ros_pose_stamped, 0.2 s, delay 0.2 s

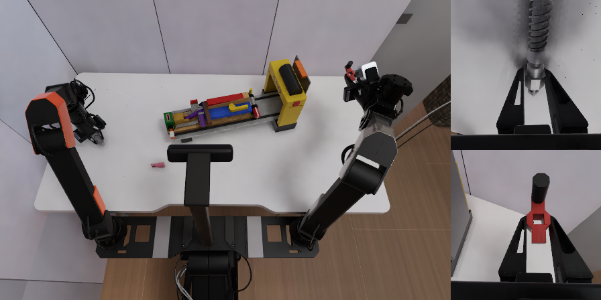R 432 -458 239, 96 15 -25, 21 -94 25, 24. L 317 409 15, -3 -5 -100, 72 -69 1, 22. Camera -178 -37 896, 46 -2 -89, -1 -100 2
right_pose: {position: {x: 0.4324, y: -0.4579, z: 0.2388}, orientation: {x: 0.772, y: 0.165, z: 0.613, w: 0.033}}
right_gripper: {position: 0.0236}
left_pose: {position: {x: 0.3167, y: 0.4091, z: 0.0149}, orientation: {x: 0.920, y: 0.391, z: -0.024, w: 0.017}}
left_gripper: {position: 0.0220}

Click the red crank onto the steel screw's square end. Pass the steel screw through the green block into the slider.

right_pose: {position: {x: 0.3941, y: -0.4193, z: 0.2533}, orientation: {x: 0.748, y: 0.223, z: 0.623, w: 0.042}}
right_gripper: {position: 0.0000}
left_pose: {position: {x: 0.3166, y: 0.4092, z: 0.0149}, orientation: {x: 0.920, y: 0.391, z: -0.023, w: 0.017}}
left_gripper: {position: 0.0000}
